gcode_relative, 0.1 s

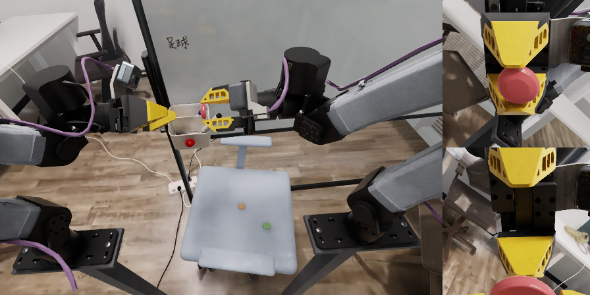R 175 -9 1143, -1 100 -1, 71 1 70, 30. L 177 72 1144, 1 -100 0, -70 -1 71, 68. Camera -166 -35 1418, 66 1 -75, -5 -100 -6

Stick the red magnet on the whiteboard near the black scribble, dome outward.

T1 G91 G1 X0.0 Y0.0 Z0.0 A0.0 B0.0 C0.0 S22.4
T2 G91 G1 X-0.2 Y-7.4 Z0.5 A-0.1 B-0.1 C0.1 S66.8
